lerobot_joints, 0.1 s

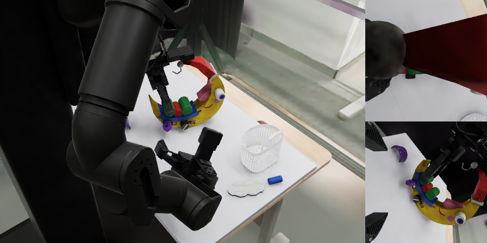R joints 43 -22 4 -91 -16 -12 54, 136 -119 100, 36 86 -37, 73 -51 -46, 107. L joints 2 24 -39 -115 76 69 65, 225 57 90, 22 -10 -97, -40 -92 0, 56. Camera -320 -720 898, 45 58 -68, 79 -61 0
{"right_j1.pos": 42.8, "right_j2.pos": -22.3, "right_j3.pos": 4.2, "right_j4.pos": -91.2, "right_j5.pos": -16.3, "right_j6.pos": -11.9, "right_j7.pos": 53.6, "right_grip.pos": 99, "left_j1.pos": 2.2, "left_j2.pos": 24.5, "left_j3.pos": -38.6, "left_j4.pos": -114.7, "left_j5.pos": 75.8, "left_j6.pos": 68.8, "left_j7.pos": 64.8, "left_grip.pos": 52}

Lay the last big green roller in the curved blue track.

{"right_j1.pos": 42.8, "right_j2.pos": -22.3, "right_j3.pos": 4.2, "right_j4.pos": -91.2, "right_j5.pos": -16.3, "right_j6.pos": -11.9, "right_j7.pos": 53.6, "right_grip.pos": 100, "left_j1.pos": 2.2, "left_j2.pos": 24.5, "left_j3.pos": -38.6, "left_j4.pos": -114.7, "left_j5.pos": 75.7, "left_j6.pos": 68.8, "left_j7.pos": 64.8, "left_grip.pos": 14}
